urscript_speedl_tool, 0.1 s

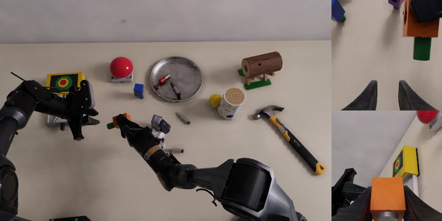R -130 728 311, -64 12 76, 29 95 10, 28. L -222 736 323, 49 86 13, 22 2 -98, 23. Camera 876, 0 90 43, 100 0 0

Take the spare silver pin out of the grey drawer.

speedl(in_tool([-0.055, 0.008, -0.059, -0.03, -0.29, -0.59]), a=5) # right
rq_move(212) # right
speedl(in_tool([-0.088, -0.095, -0.020, 0.19, -0.22, -0.63]), a=5) # left
rq_move(197) # left
